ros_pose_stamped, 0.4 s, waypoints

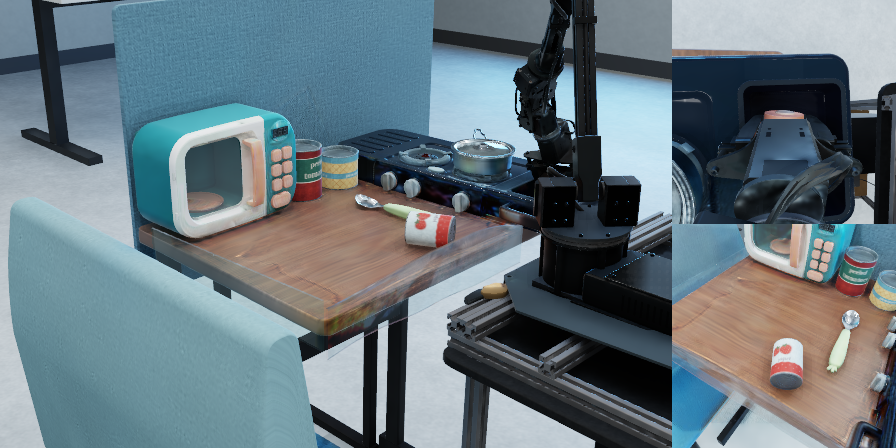R 221 -275 37, -9 -38 -92, -99 -5 11, 38. Camera -482 771 464, 71 -60 -37, -65 -76 0
pose: {position: {x: 0.2212, y: -0.2754, z: 0.0373}, orientation: {x: 0.716, y: -0.668, z: 0.101, w: 0.174}}
gripper: {position: 0.0378}

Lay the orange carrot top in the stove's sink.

pose: {position: {x: 0.2177, y: -0.2765, z: 0.0332}, orientation: {x: 0.714, y: -0.671, z: 0.100, w: 0.174}}
gripper: {position: 0.0000}
